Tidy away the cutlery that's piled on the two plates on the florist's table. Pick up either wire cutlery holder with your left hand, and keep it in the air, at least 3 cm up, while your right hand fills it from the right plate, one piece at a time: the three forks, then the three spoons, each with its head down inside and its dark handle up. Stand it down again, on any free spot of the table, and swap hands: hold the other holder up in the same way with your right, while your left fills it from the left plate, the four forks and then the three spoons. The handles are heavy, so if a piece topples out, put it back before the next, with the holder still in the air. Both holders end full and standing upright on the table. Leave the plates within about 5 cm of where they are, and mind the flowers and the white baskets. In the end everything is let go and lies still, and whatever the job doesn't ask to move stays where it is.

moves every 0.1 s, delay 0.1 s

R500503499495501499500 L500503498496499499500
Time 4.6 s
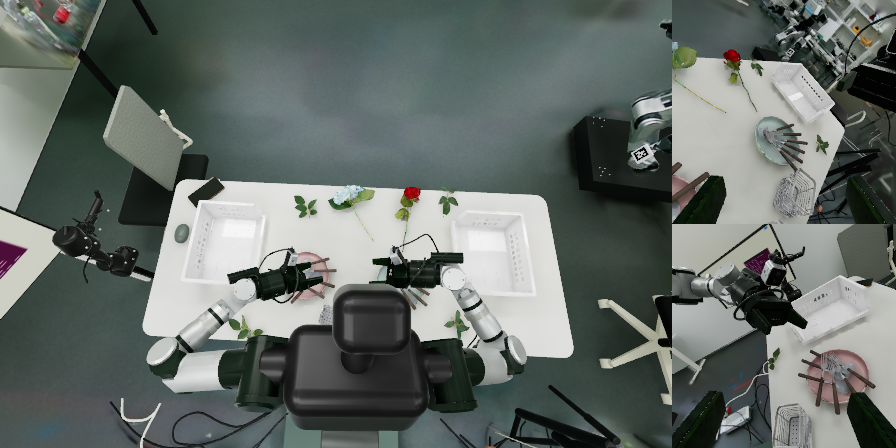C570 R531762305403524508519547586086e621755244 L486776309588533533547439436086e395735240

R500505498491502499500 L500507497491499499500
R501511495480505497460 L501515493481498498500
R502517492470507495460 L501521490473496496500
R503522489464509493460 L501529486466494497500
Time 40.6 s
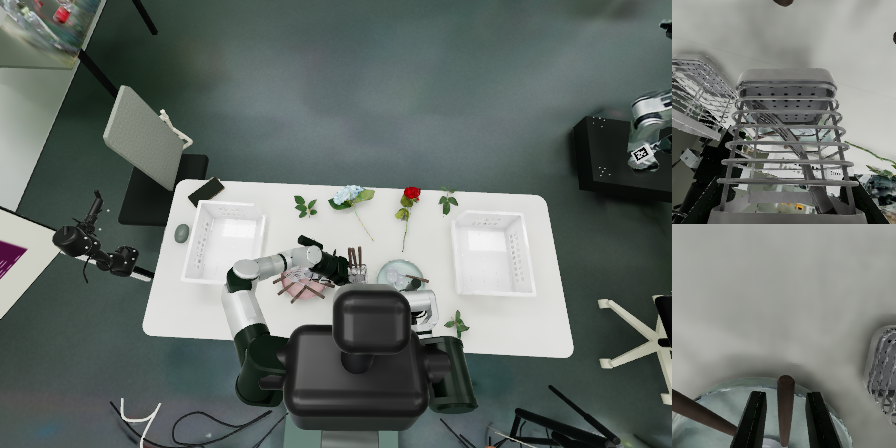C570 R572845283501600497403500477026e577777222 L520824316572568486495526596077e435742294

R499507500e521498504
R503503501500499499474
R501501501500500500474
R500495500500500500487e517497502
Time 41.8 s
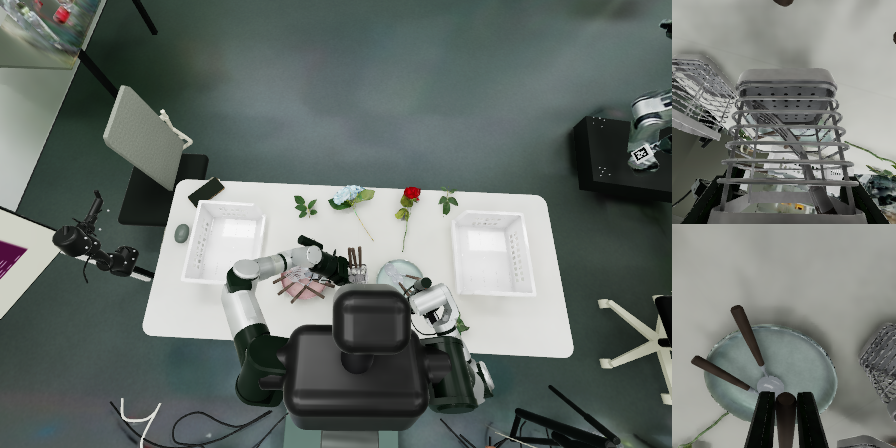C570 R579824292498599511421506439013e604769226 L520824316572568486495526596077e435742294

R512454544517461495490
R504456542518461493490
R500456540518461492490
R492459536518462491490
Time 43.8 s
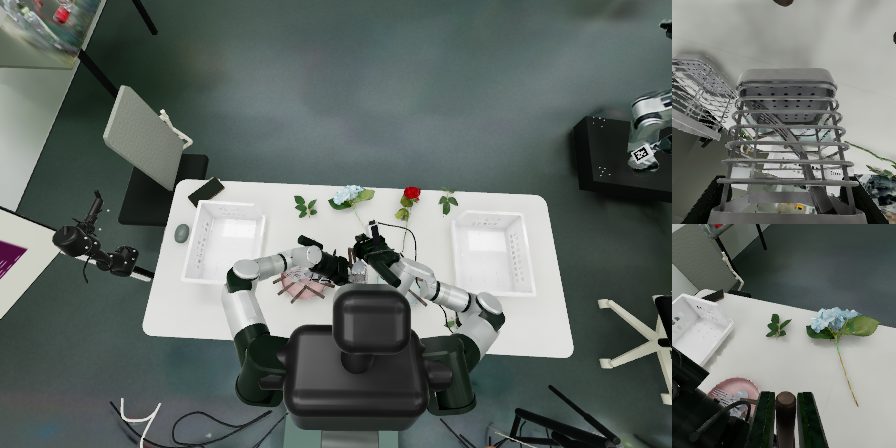C570 R524777341454554571589522540013e610754271 L520824316572568486495526596077e435742294

R498502499
hold
hold
R500504498
R501508497
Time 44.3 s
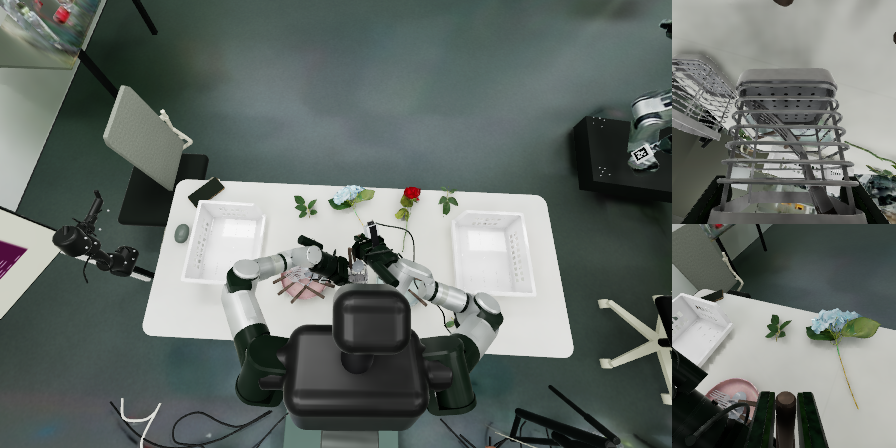C570 R523778341454553571589522540013e609755271 L520824316572568486495526596077e435742294

R502518492
R502526489
R503534486
R503536485
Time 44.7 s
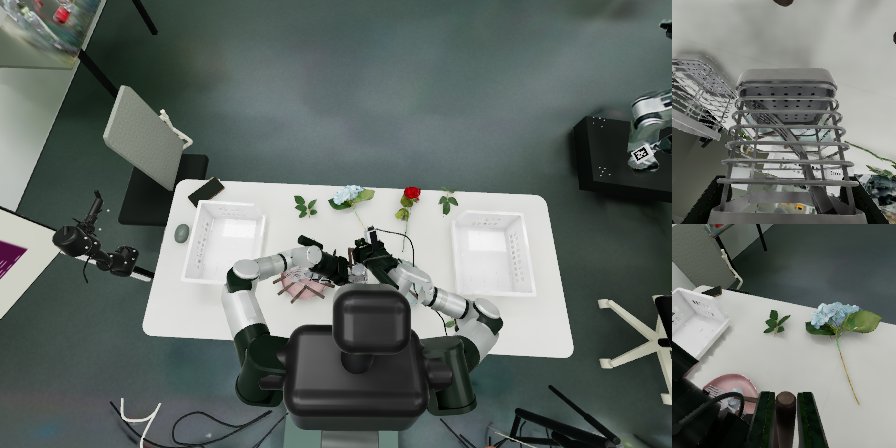C570 R524785338454553572589521541013e610758266 L520824316572568486495526596077e435742294

R503532486
R502526488
R502515493
R501508496
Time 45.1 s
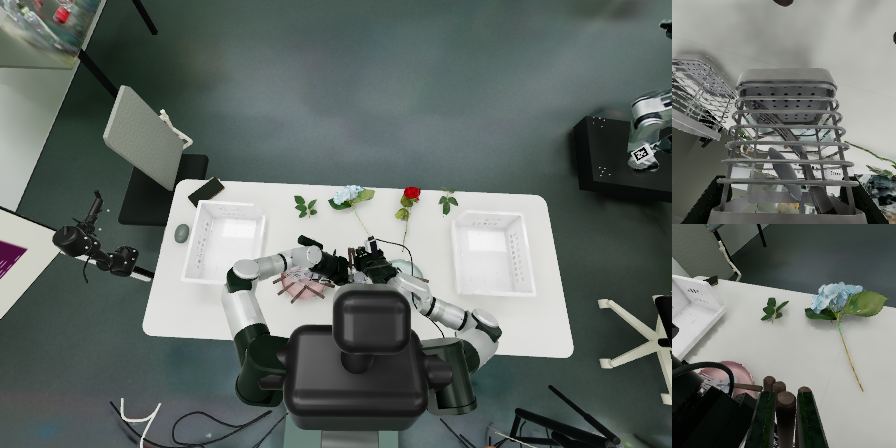C570 R525797334454553571589521541013e610762259 L520824316572568486495526596077e435742294

R500503499500500501514e498504494
R499502499500500501513e498504495
R500501499499500501511
hold
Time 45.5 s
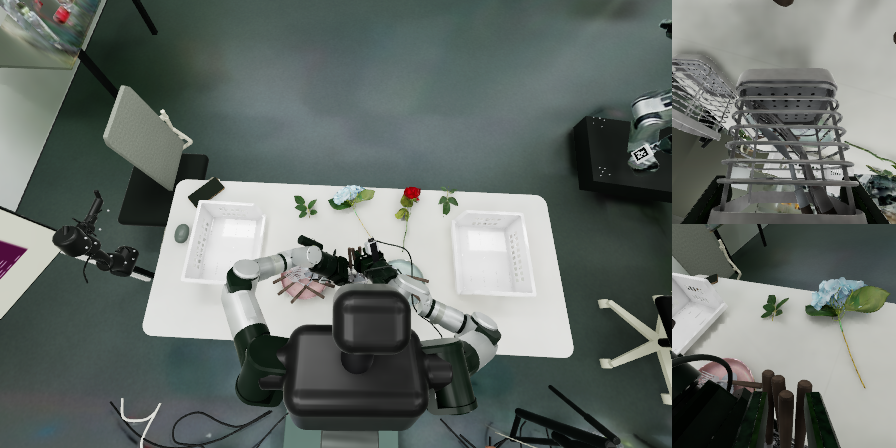C570 R525798333454553571589522541024e609763257 L520824316572568486495526596077e435742294

hold
hold
hold
R502496498
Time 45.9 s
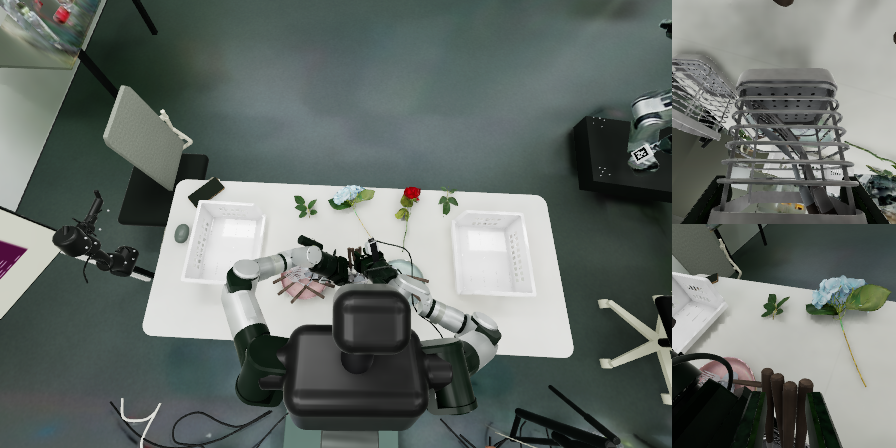C570 R525798333454553571588523541026e610763257 L520824316572568486495526596077e435742294

R504492495
R515489495498504500500
R524489495495508501500
R539494506490518503500
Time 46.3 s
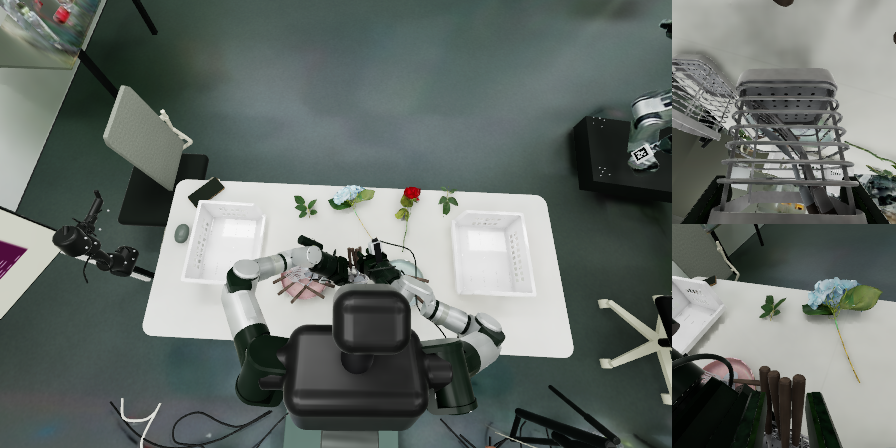C570 R529795331456555571590524537026e612761256 L520824316572568486495526596077e435742294

R550501516486526505500
R559509521484533507500e495507492
R563516521482537509500e489511495
R562522513481539511500
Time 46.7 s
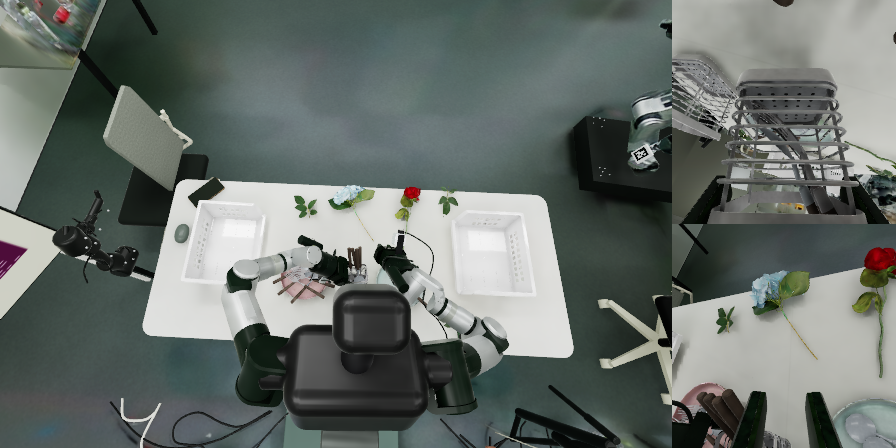C570 R550796338480567571593535493026e613761254 L520824316572568486495526596077e435742294

R562524507481540511500
R557529495481540511500
R554530489482539511500
R547534480481539512500
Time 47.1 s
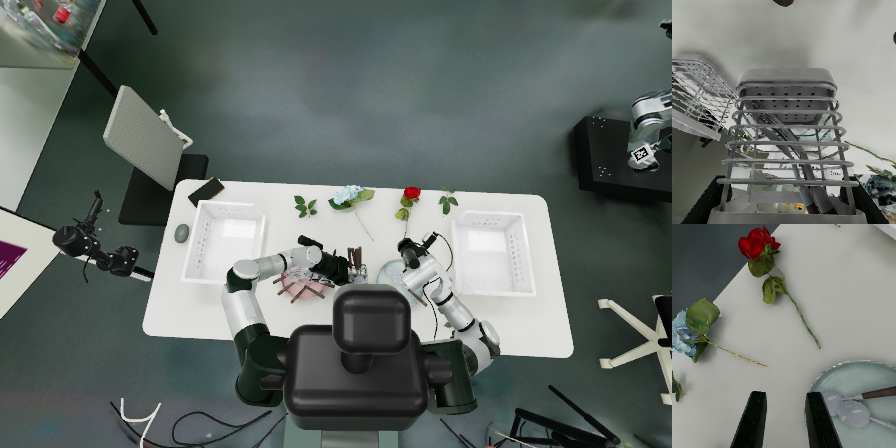C570 R575807339505584554564539434026e608765253 L520824316572568486495526596077e435742294

R544537474481540512500e484512495
R535540466481539513500e483512493
R529541461480539513500
R522538461482535511500
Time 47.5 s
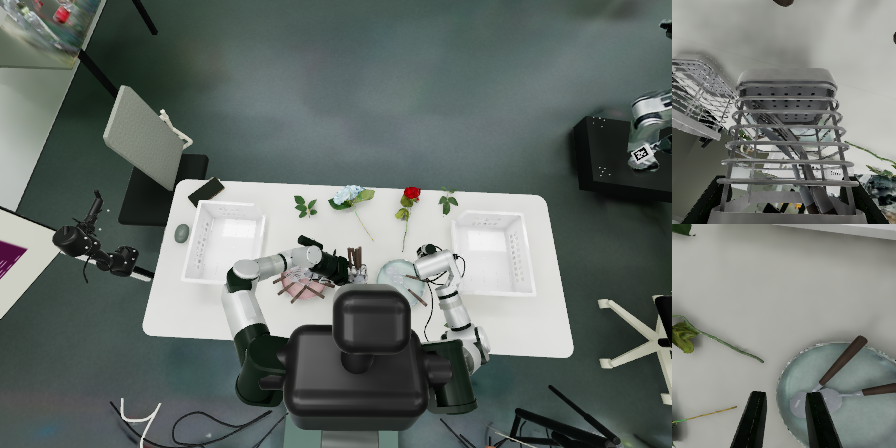C570 R592822327512596524510523403026e602769251 L520824316572568486495526596077e435742294

R516534464484531510500
R508524473488521507500
R504515483492512505500
R500507492497505503500e504498500
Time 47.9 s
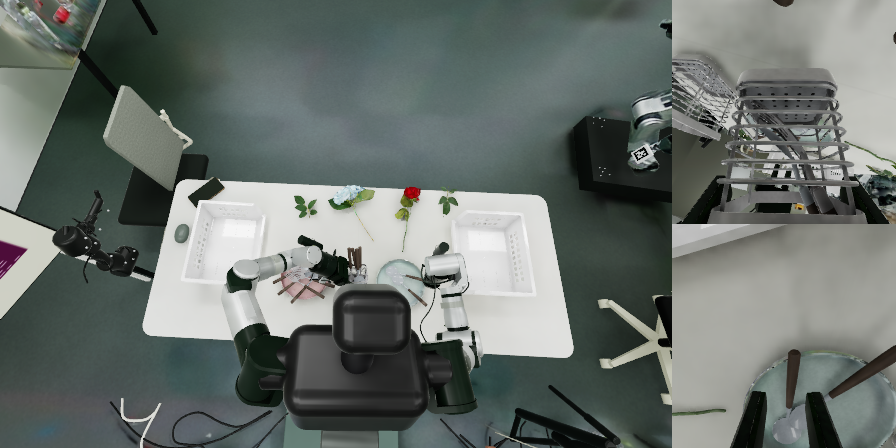C570 R598834315505600501471502404026e599771250 L520824316572568486495526596077e435742294

R500502498e506497500
hold
hold
hold
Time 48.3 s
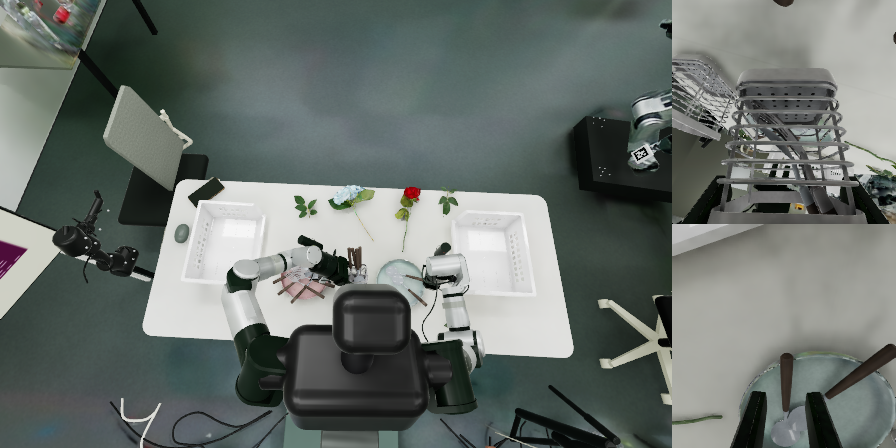C570 R598835314503600499468500405026e600771250 L520824316572568486495526596077e435742294

hold
R499502494500503500500
R498503490500506500500
R495505478499513500500
R493507469499520500500
R491510460500523500500e493506462
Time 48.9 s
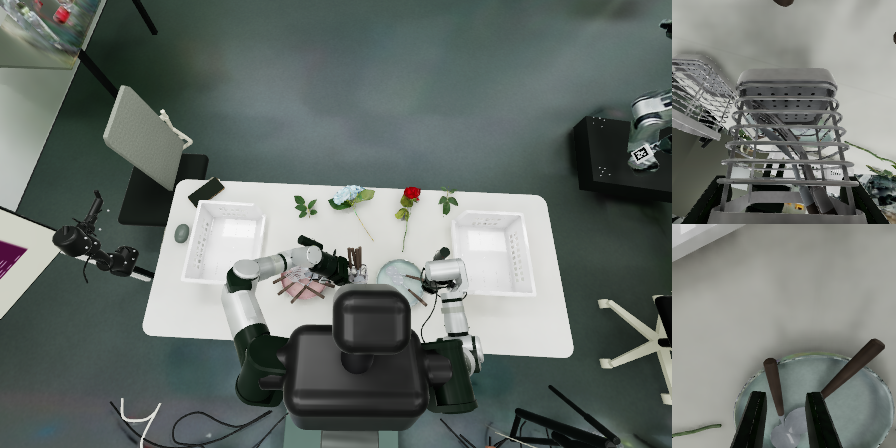C570 R597836308503600499454500411026e599772244 L520824316572568486495526596077e435742294

R491512456500525500500e492504458
R493516463499520500500
R494519472499515501500
R496519485500508500500
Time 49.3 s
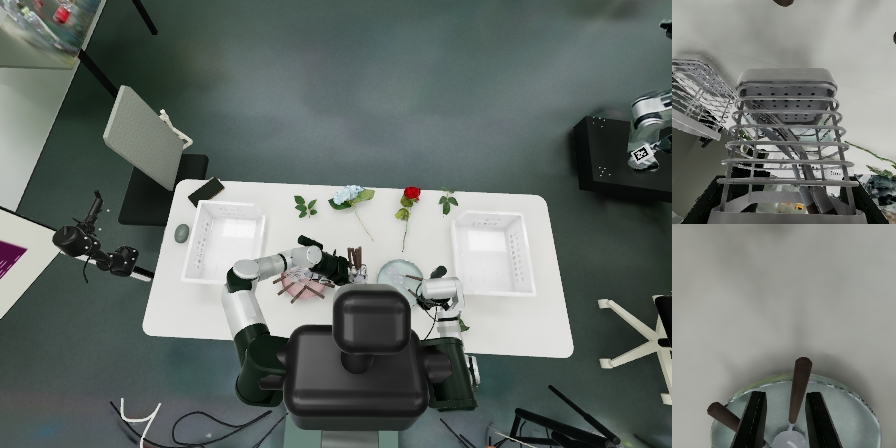C570 R594841293503600498429500430026e595774231 L520824316572568486495526596077e435742294

R498519492500503500500
R499514498e505498501
R500509498e507498502
R502504499499500500474
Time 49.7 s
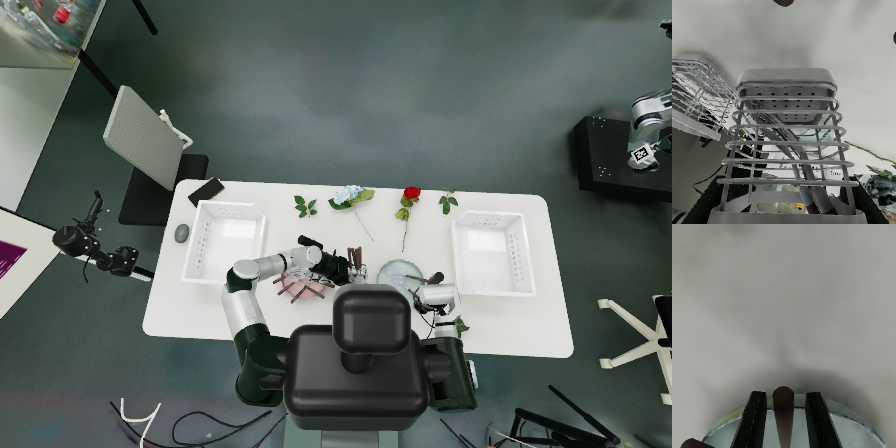C570 R593848290502600498425500434026e593774228 L520824316572568486495526596077e435742294

R500502500499500500474
R501495500500500500487
R502490498500500500487
R504478498500497500487
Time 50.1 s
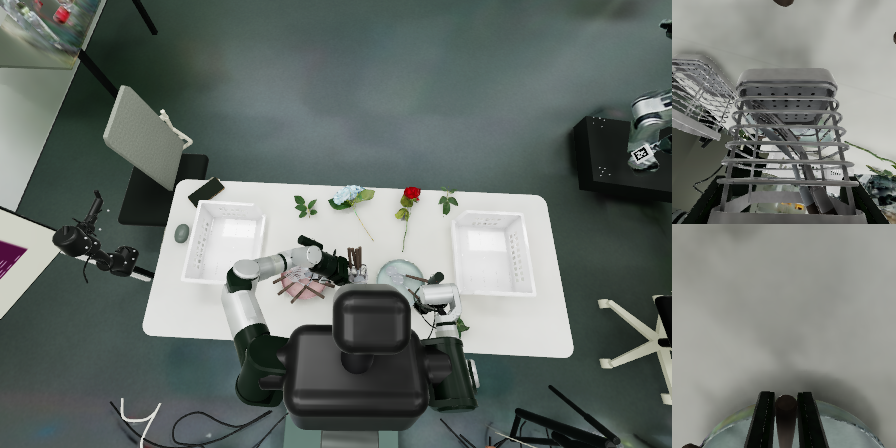C570 R594847290502600497425500434014e595774228 L520824316572568486495526596077e435742294

R504469499500493499490
R500461509501482499490
R495457516500473499490e532486519
R489456527500465498490e536482536
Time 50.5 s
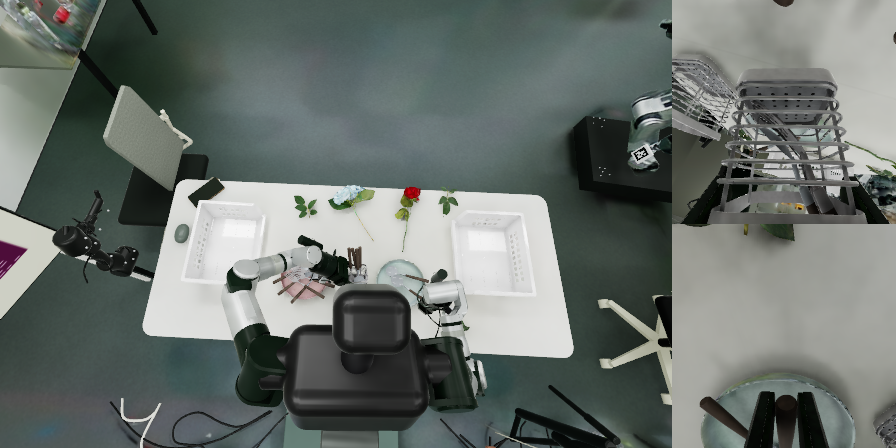C570 R593834291502600497438499421014e600771230 L520824316572568486495526596077e435742294

R487457533501458497490
R482457537502456496490
R480458536502456495490
R476459535503456494490e517471555
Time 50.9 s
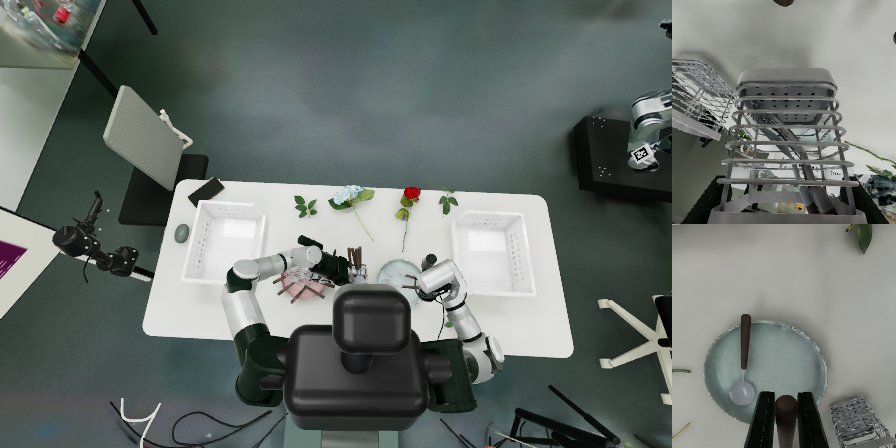C570 R587817302508600499494500400014e611764246 L520824316572568486495526596077e435742294

R474460535505457493490e515467555
R474460534507457492490
R469461533509458493490
R464463532511458493490
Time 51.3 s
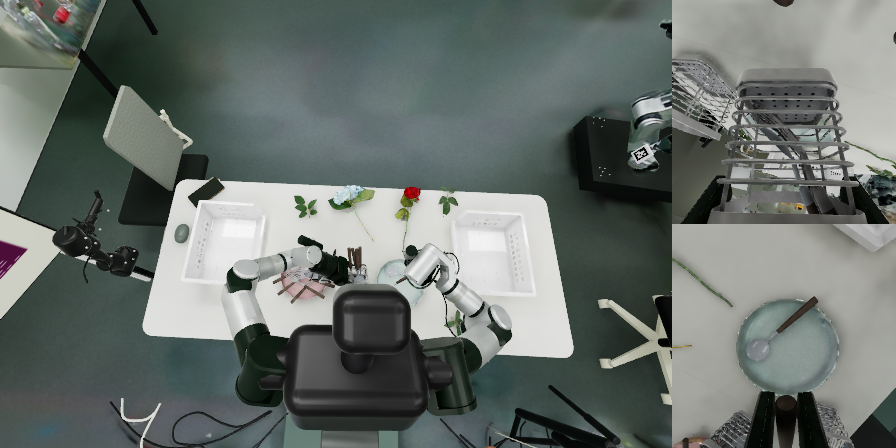C570 R576802316513598513554503416014e615753266 L520824316572568486495526596077e435742294

R462464530513459494490e500468536
R457465529517460496490e502466530
R456466528520460496490
R448470525522462500490
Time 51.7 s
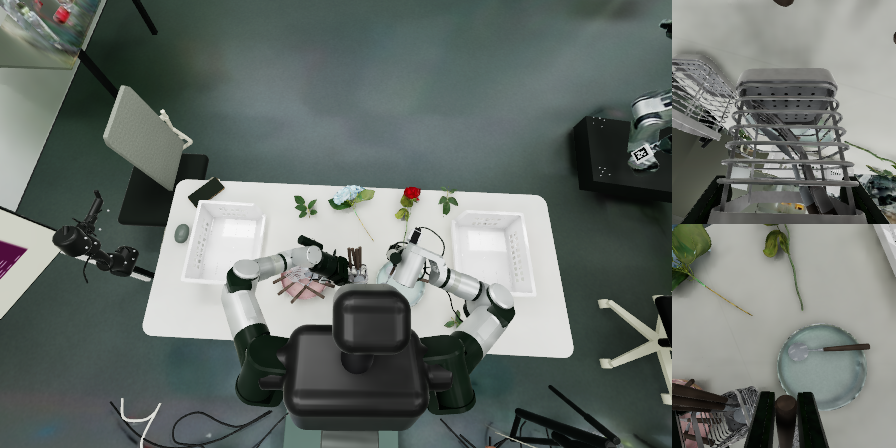C570 R560788328505592539592510463014e614744278 L520824316572568486495526596077e435742294

R444471522524464504490
R443477518524468508490
R442482515524472510490
R453495509518479509490
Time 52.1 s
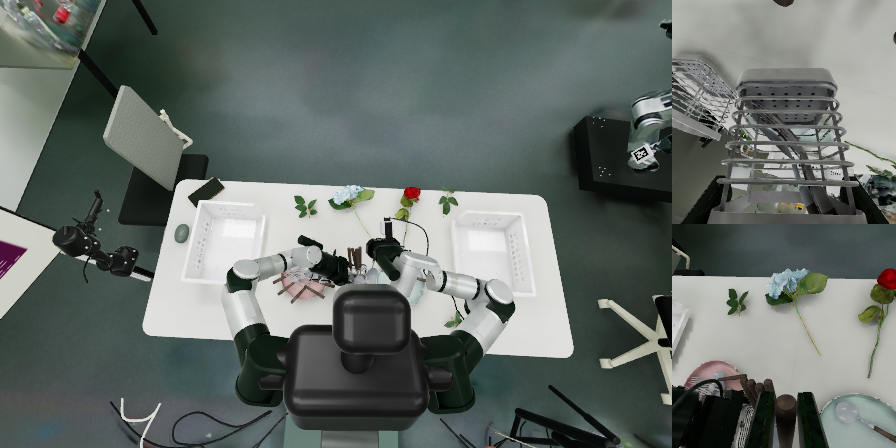C570 R536777338472571564596521518014e613743279 L520824316572568486495526596077e435742294

R464505505513485508490
R481510503507492505490
R492512500502497502490
R498506501
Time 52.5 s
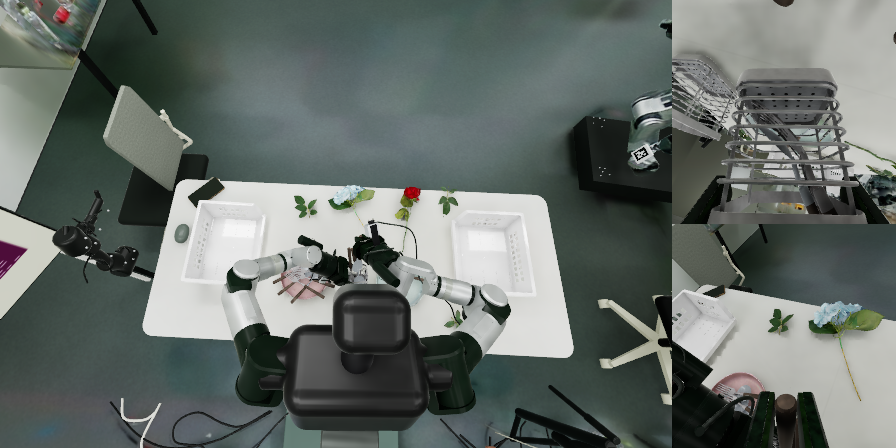C570 R523778340453557568588525540014e612747276 L520824316572568486495526596077e435742294

R499502500
hold
hold
R499503499
R499507497
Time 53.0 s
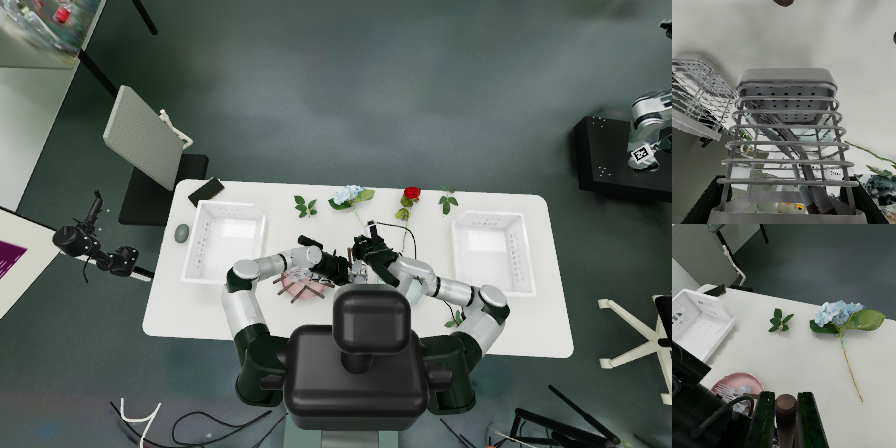C570 R523779340453556568588525540014e612749275 L520824316572568486495526596077e435742294

R497518493
R496525490
R495532486
R494535485
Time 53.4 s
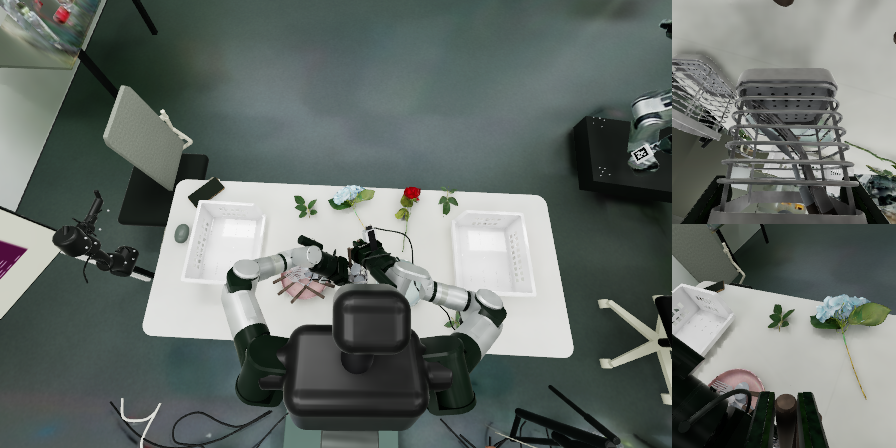C570 R522786337453556569588524541014e611753272 L520824316572568486495526596077e435742294

R495531486
R496525488e493517482
R498514494e495512487
R499508497
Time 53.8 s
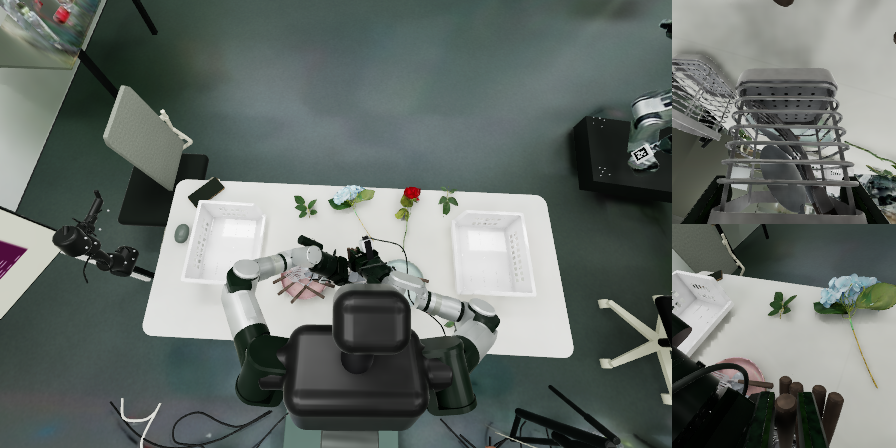C570 R520797332453556568588524541014e608759266 L520824316572568486495526596077e435742294

R500502500501500500514
R500501499501500500513
R500501499500500500511
hold
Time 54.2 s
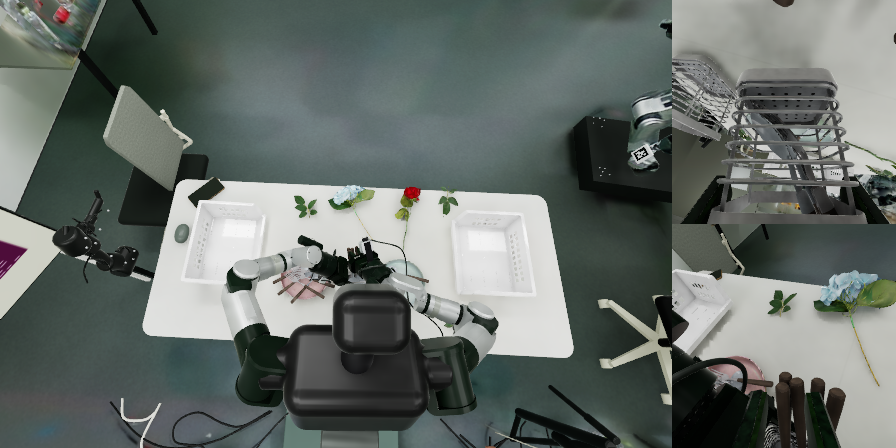C570 R520798332453556568588524541025e608761264 L520824316572568486495526596077e435742294

hold
hold
R502497497
R504493495
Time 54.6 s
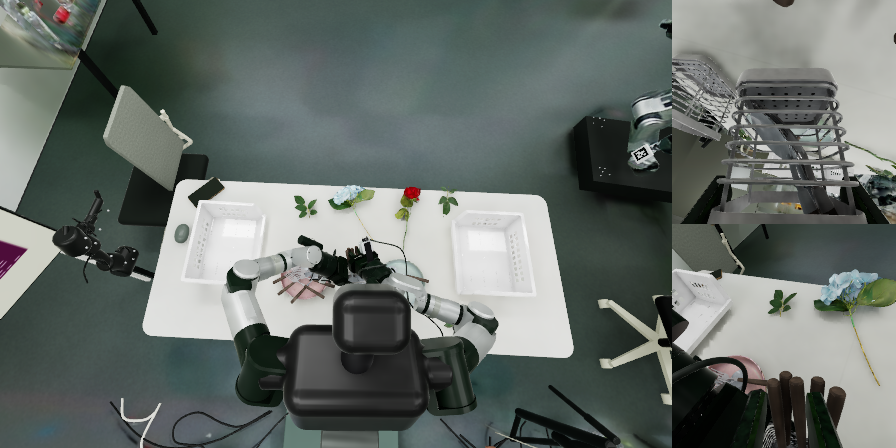C570 R520798332453556568588524541026e608761264 L520824316572568486495526596077e435742294

R515489494498505500500
R525486494496509501500
R539490501491519504500
R551496508487528505500
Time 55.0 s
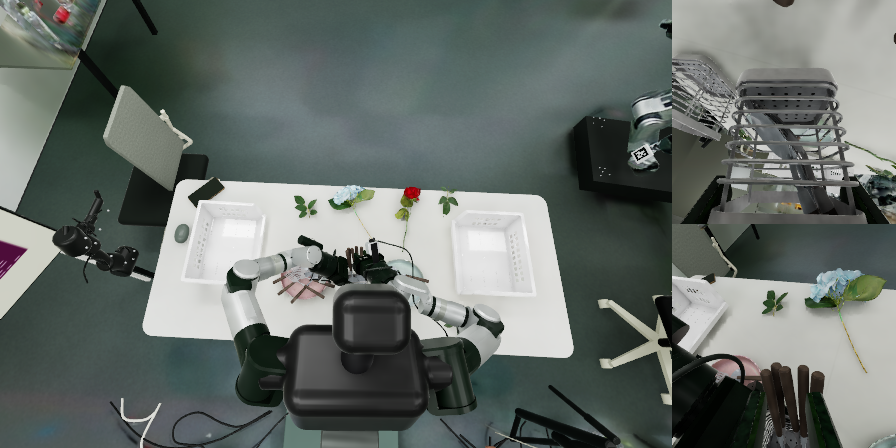C570 R527794330459559570591528530026e611759261 L520824316572568486495526596077e435742294

R560505510484534507500
R564512511483538509500e497510483
R565519507482539509500e493513481
R563524501482540510500
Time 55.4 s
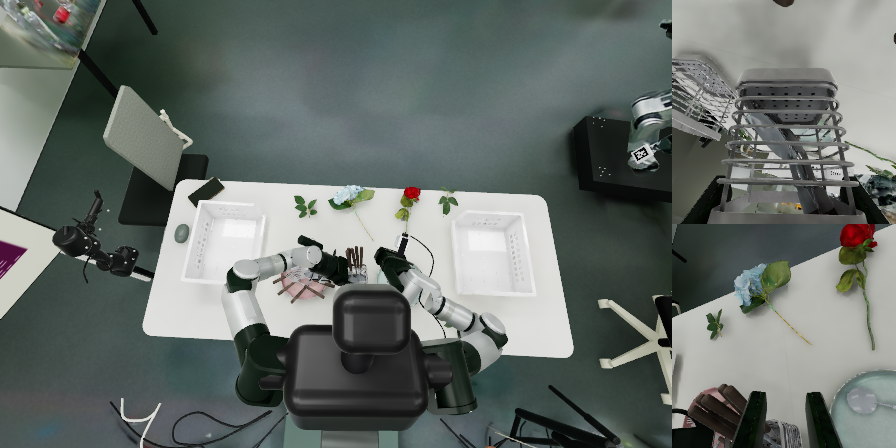C570 R552797333487573568589539475026e612761256 L520824316572568486495526596077e435742294

R561528494482540510500
R559531489482540511500
R554535484482540511500
R551538480482539511500
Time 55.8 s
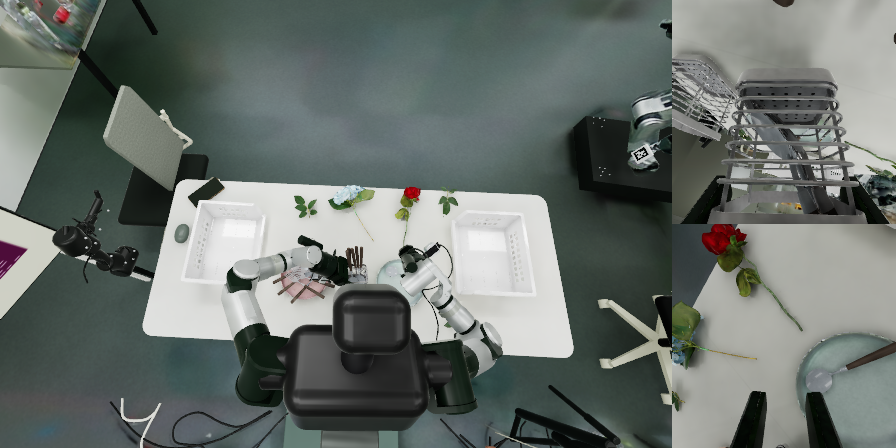C570 R576809330508588547551536422026e609765251 L520824316572568486495526596077e435742294

R543540475481539512500
R539542472481539511500
R529539474482535510500
R522535476484531510500
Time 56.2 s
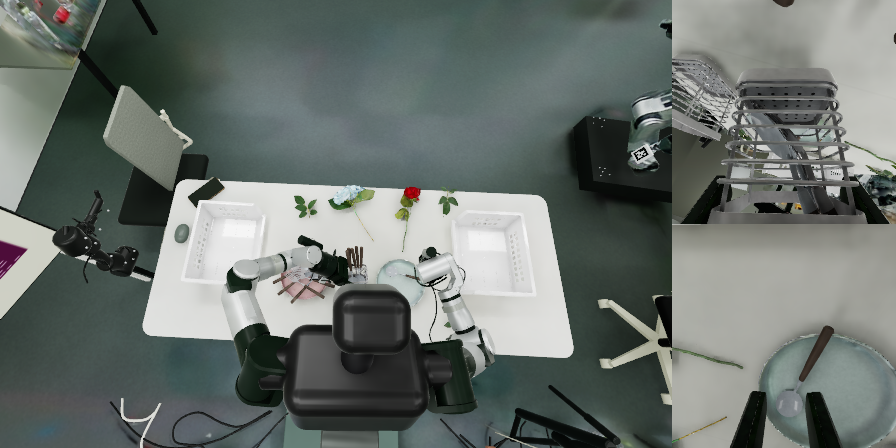C570 R592824322511598519501519402026e606767249 L520824316572568486495526596077e435742294

R512523485490521507500
R508514491493513504500
R502506497497506502500
hold
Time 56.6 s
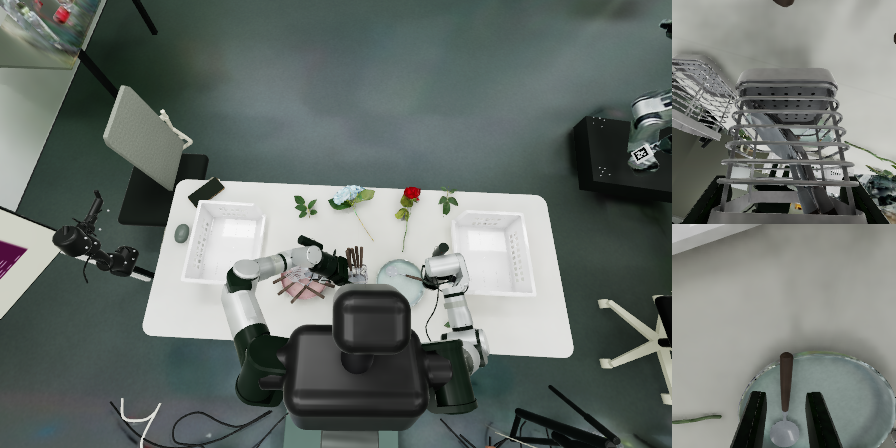C570 R598835314504600499468500405026e603769250 L520824316572568486495526596077e435742294

Re504498501
Re504497501
R502499501
hold
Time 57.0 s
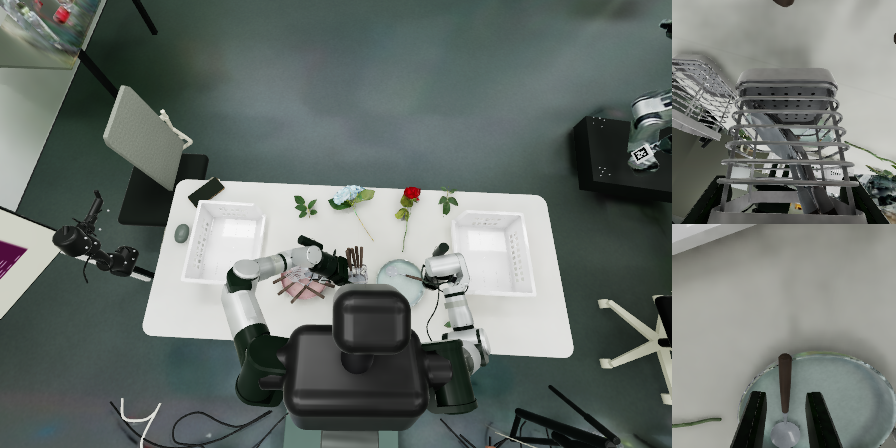C570 R598835313503600499467500406026e603769251 L520824316572568486495526596077e435742294

hold
R500503500
R500508500
R500518499
R500525499
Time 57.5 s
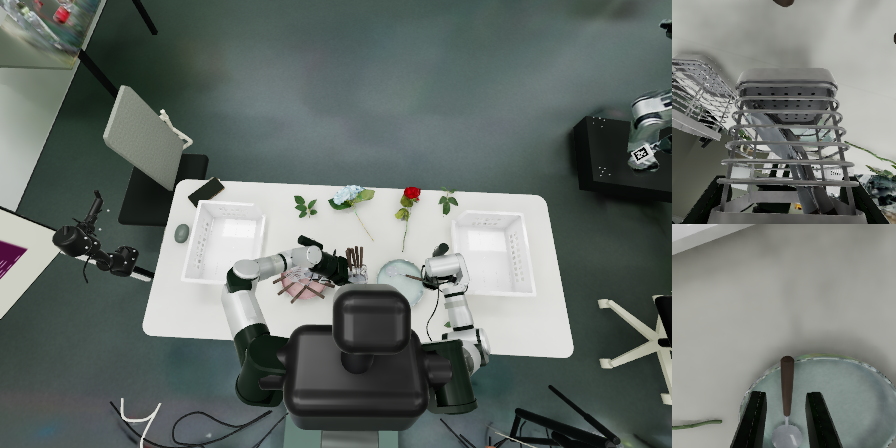C570 R599837314504600499467501406026e603769251 L520824316572568486495526596077e435742294

R499526499
R499524499
R499516499
R499508499
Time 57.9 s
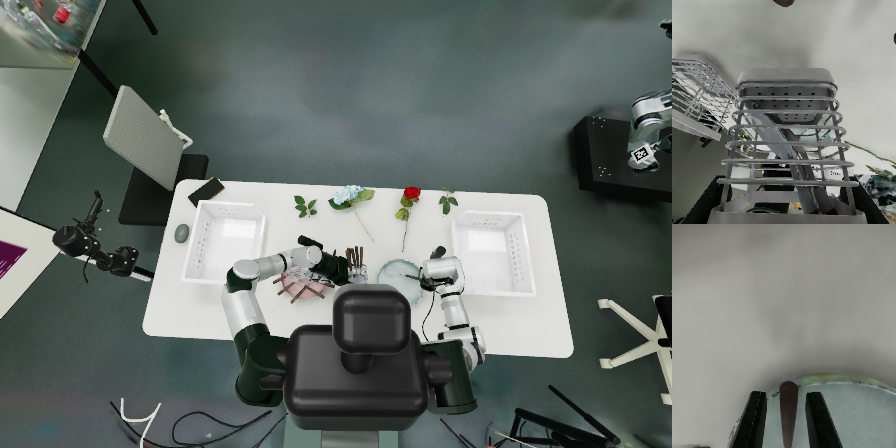C570 R598847314504600499467500406026e601770252 L520824316572568486495526596077e435742294

R500503500500500500474
R500502500500500500474
R501496498500500500487
R503491497500500500487
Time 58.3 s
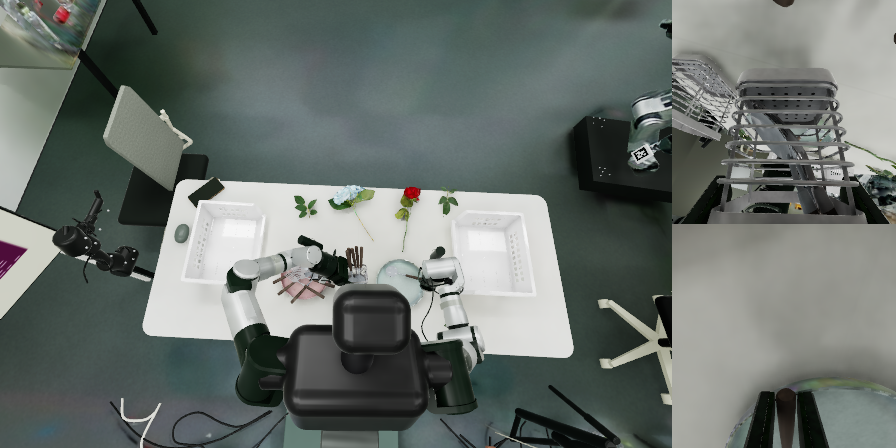C570 R598847314503600499467500406014e600770252 L520824316572568486495526596077e435742294

R503476496500496499487
R502464496500493499490
R492452502501482497490
R483445505502473494490
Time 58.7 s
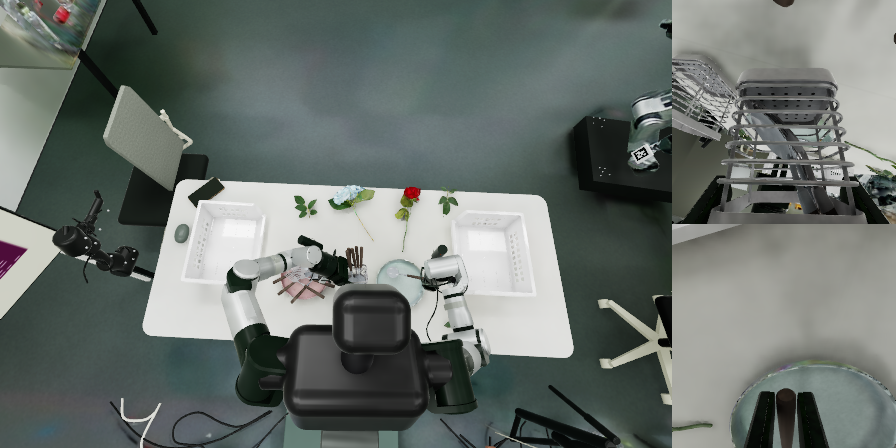C570 R598836313505600499476501403014e604768251 L520824316572568486495526596077e435742294

R470440511504464492490e522479519
R464439514505459491490e522474530
R461440516506457490490
R458442516508457491490
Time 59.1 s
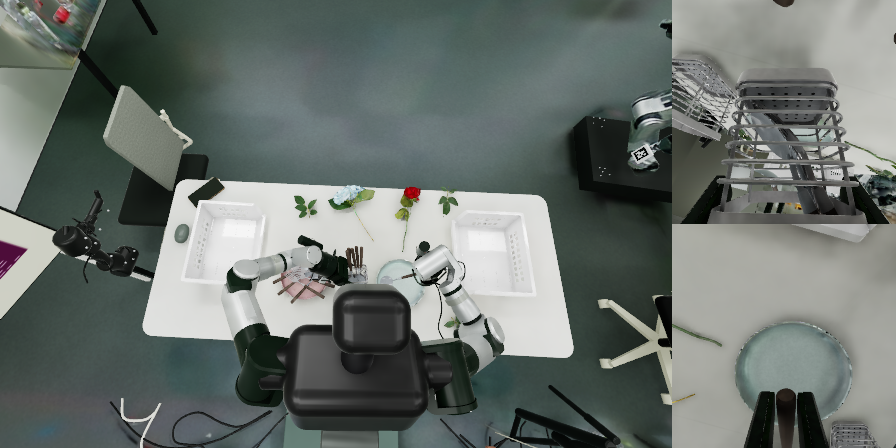C570 R586812317514599509528505404014e611760258 L520824316572568486495526596077e435742294

R454444517511457492490e506471539
R453447518513458492490e505466541
R451451519515458493490
R448455519517458495490
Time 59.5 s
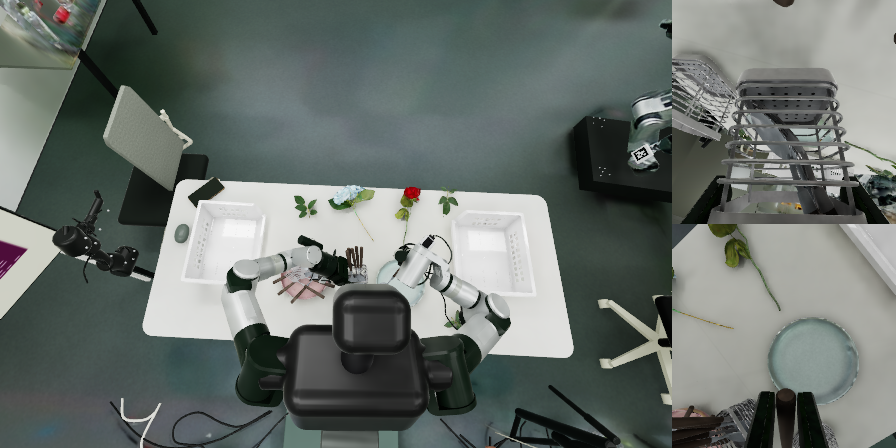C570 R567790324512593534580511441014e613750273 L520824316572568486495526596077e435742294

R444462520520459498490
R441468520522461500490e501478516
R440480519523464503490e503488507
R440489519524466506490
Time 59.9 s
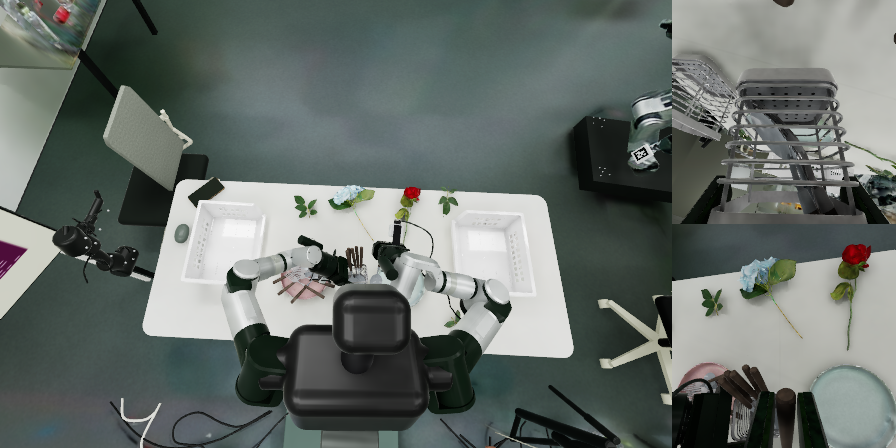C570 R542774333485578561598519501014e611744280 L520824316572568486495526596077e435742294

R452504513518474507490
R464515509513482506490
R481518505506490503490
R492518500501496501490
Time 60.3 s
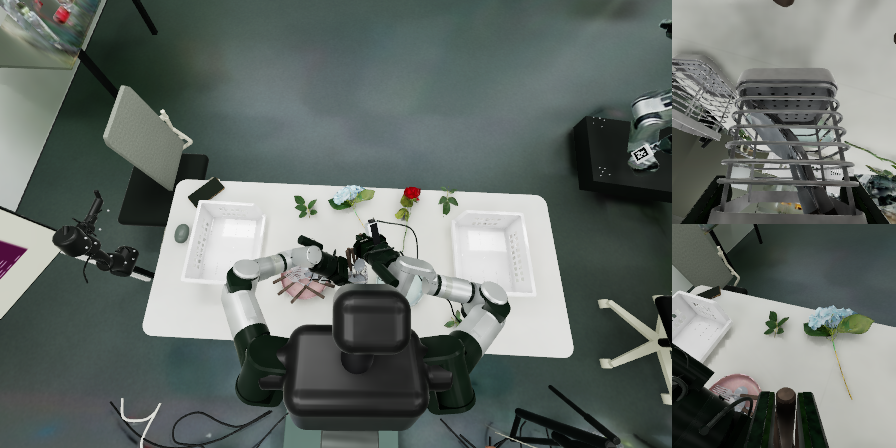C570 R523774340456557569589521540014e612746278 L520824316572568486495526596077e435742294

R499510500
R500506498
R501502499
R501502500
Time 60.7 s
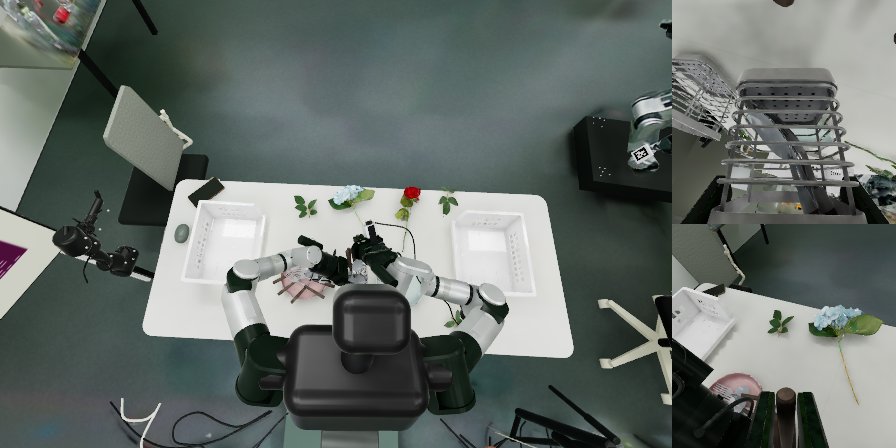C570 R522777340454556569588521542014e611748277 L520824316572568486495526596077e435742294

R500502500
R500502499
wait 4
R500504499
R500508497
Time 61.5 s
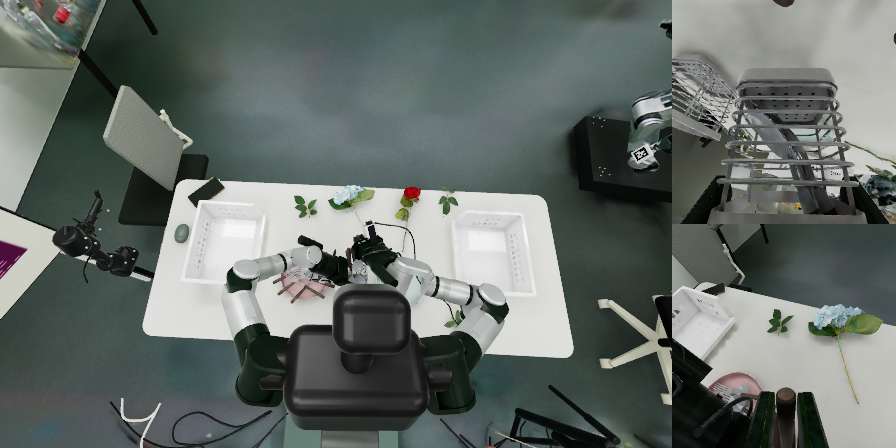C570 R522778340454557568588521542014e611748276 L520824316572568486495526596077e435742294

R500517493
R499524490
R499532487
R499535486
